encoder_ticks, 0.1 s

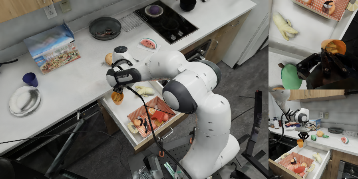R joints 12 23 9 -115 3 135 -22, 551 227 216, -7 9 -99, -64 76 11, 4. Camera -86 351 1239, 51 -17 -84, -32 -95 0
2188,2310,2145,743,2084,3586,1799,4

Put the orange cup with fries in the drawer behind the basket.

2184,2340,2144,725,2089,3634,1793,0
